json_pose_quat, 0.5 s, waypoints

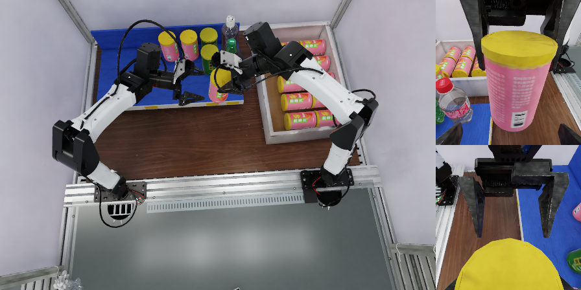R 278 -8 310, 5 79 -61, 100 -5 2, 69. L 288 57 273, -5 -95 -31, -100 5 0, 92. Camera -181 21 1031, 32 -1 -95, -6 -100 -1
{"right": {"position": [0.278, -0.008, 0.310], "rotation": [0.299, -0.645, -0.622, -0.328], "gripper": 0.069}, "left": {"position": [0.288, 0.057, 0.273], "rotation": [0.428, 0.556, -0.587, 0.405], "gripper": 0.092}}

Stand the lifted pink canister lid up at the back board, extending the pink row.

{"right": {"position": [0.280, -0.006, 0.307], "rotation": [0.299, -0.646, -0.622, -0.326], "gripper": 0.058}, "left": {"position": [0.289, 0.056, 0.274], "rotation": [0.427, 0.553, -0.587, 0.408], "gripper": 0.093}}
